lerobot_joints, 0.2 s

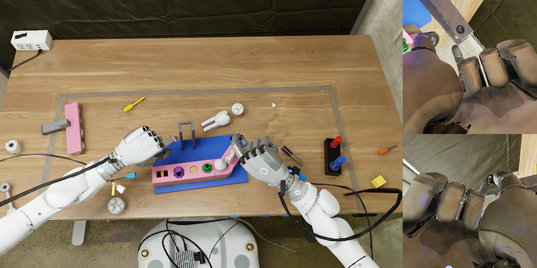R joints -79 -50 -10 -112 -102 -10 -43, 474 -131 202, 95 19 -25, -13 -50 -86, 10, tips -58 -155 223, -56 -173 225, -31 -146 129, -10 -149 126, 9 -156 117. L joints 20 69 74 -106 52 -6 43, 487 68 150, 50 -49 -71, 49 -52 70, 27, tips -51 146 218, -50 183 219, -20 149 122, 1 151 118, 20 157 110. Camera 107 0 1036, 42 -2 -91, -6 -100 0
{"right_j1.pos": -79.4, "right_j2.pos": -49.6, "right_j3.pos": -10.0, "right_j4.pos": -111.8, "right_j5.pos": -101.8, "right_j6.pos": -10.3, "right_j7.pos": -43.2, "right_grip.pos": 10, "right_thumb_x.pos": -58.1, "right_thumb_y.pos": -155.3, "right_thumb_z.pos": 223.2, "right_index_x.pos": -56.0, "right_index_y.pos": -173.4, "right_index_z.pos": 224.7, "right_middle_x.pos": -30.6, "right_middle_y.pos": -146.3, "right_middle_z.pos": 129.1, "right_ring_x.pos": -9.9, "right_ring_y.pos": -148.8, "right_ring_z.pos": 125.7, "right_little_x.pos": 9.3, "right_little_y.pos": -155.6, "right_little_z.pos": 117.4, "left_j1.pos": 19.9, "left_j2.pos": 69.2, "left_j3.pos": 73.6, "left_j4.pos": -105.6, "left_j5.pos": 52.4, "left_j6.pos": -5.6, "left_j7.pos": 42.9, "left_grip.pos": 28, "left_thumb_x.pos": -50.9, "left_thumb_y.pos": 146.0, "left_thumb_z.pos": 217.7, "left_index_x.pos": -49.6, "left_index_y.pos": 182.6, "left_index_z.pos": 219.0, "left_middle_x.pos": -19.9, "left_middle_y.pos": 149.5, "left_middle_z.pos": 121.6, "left_ring_x.pos": 0.9, "left_ring_y.pos": 151.3, "left_ring_z.pos": 118.0, "left_little_x.pos": 20.1, "left_little_y.pos": 157.3, "left_little_z.pos": 109.8}

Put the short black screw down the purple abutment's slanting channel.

{"right_j1.pos": -79.7, "right_j2.pos": -50.6, "right_j3.pos": -14.3, "right_j4.pos": -118.2, "right_j5.pos": -117.5, "right_j6.pos": -14.4, "right_j7.pos": -37.8, "right_grip.pos": 0, "right_thumb_x.pos": -58.0, "right_thumb_y.pos": -155.3, "right_thumb_z.pos": 223.2, "right_index_x.pos": -56.0, "right_index_y.pos": -173.4, "right_index_z.pos": 224.7, "right_middle_x.pos": -30.6, "right_middle_y.pos": -146.3, "right_middle_z.pos": 129.1, "right_ring_x.pos": -10.0, "right_ring_y.pos": -148.9, "right_ring_z.pos": 125.6, "right_little_x.pos": 9.3, "right_little_y.pos": -155.6, "right_little_z.pos": 117.4, "left_j1.pos": 20.0, "left_j2.pos": 69.1, "left_j3.pos": 73.5, "left_j4.pos": -105.5, "left_j5.pos": 52.6, "left_j6.pos": -5.6, "left_j7.pos": 42.8, "left_grip.pos": 32, "left_thumb_x.pos": -50.6, "left_thumb_y.pos": 146.6, "left_thumb_z.pos": 217.5, "left_index_x.pos": -49.3, "left_index_y.pos": 181.9, "left_index_z.pos": 218.8, "left_middle_x.pos": -19.9, "left_middle_y.pos": 149.5, "left_middle_z.pos": 121.6, "left_ring_x.pos": 0.9, "left_ring_y.pos": 151.3, "left_ring_z.pos": 118.0, "left_little_x.pos": 20.1, "left_little_y.pos": 157.3, "left_little_z.pos": 109.8}
